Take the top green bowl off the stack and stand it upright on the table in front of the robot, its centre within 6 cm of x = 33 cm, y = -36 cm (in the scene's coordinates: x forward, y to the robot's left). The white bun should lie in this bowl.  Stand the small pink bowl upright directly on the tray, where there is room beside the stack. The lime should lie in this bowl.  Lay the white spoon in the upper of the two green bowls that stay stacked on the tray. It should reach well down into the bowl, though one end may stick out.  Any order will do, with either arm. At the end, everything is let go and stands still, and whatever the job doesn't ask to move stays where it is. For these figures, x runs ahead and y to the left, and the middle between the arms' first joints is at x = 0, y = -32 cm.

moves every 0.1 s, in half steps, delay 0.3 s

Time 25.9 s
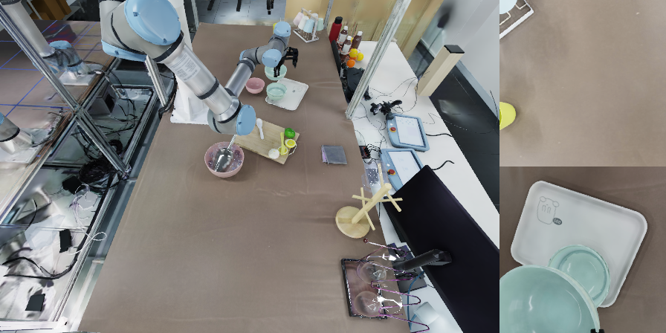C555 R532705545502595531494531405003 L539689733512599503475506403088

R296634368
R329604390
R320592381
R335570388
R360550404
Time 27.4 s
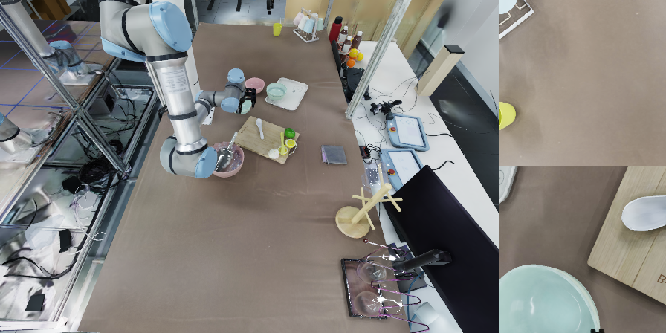C555 R485735513502595531494531405003 L539689733512599503475506403088

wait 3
R502504500
R502508500
R502512500
R502516500
R502516500
R500514502
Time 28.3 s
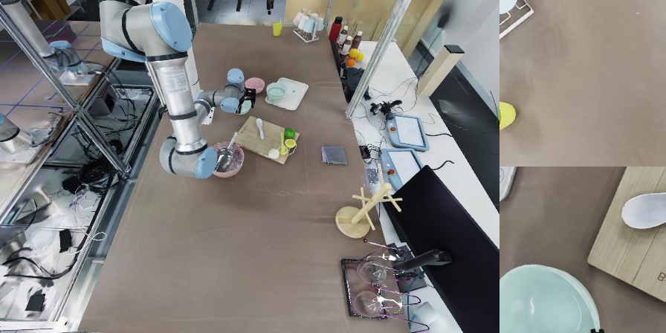C555 R484736513502595531494531405003 L539689733512599503475506403088

R500512502
R500510502
R500510500
R500510500
R500510500
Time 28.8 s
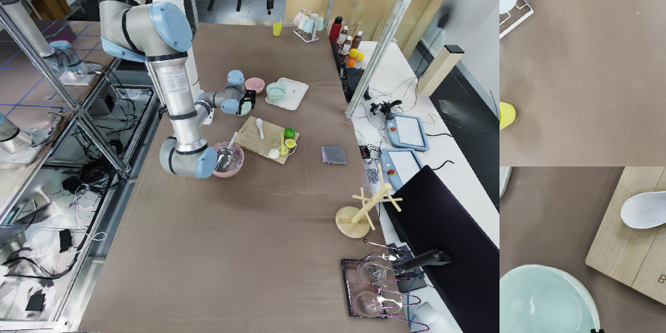C555 R485737513502595531494531405003 L539689733512599503475506403088

R500510500
R500510500
R500510500
R500510500
R500510500
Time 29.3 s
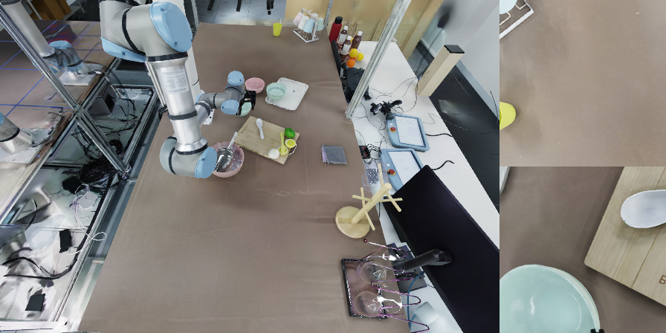C555 R485739513502595531494531405003 L539689733512599503475506403088

R500510500
R500510500
R500508500502500502532
R500506500502500502532
R500504500502500502531
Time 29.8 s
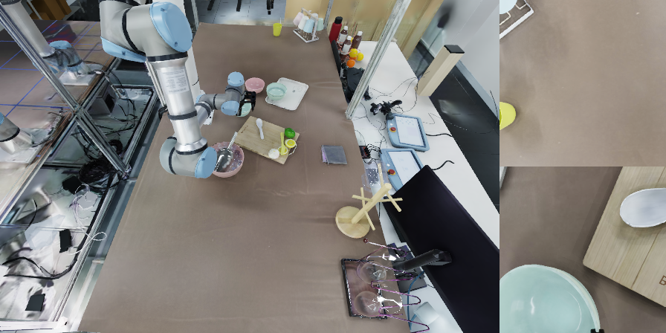C555 R485740513502595531494531405003 L539689733512599503475506403088

R502502498500500500532
R502502498500500500523
R504502498500500500509
hold
hold
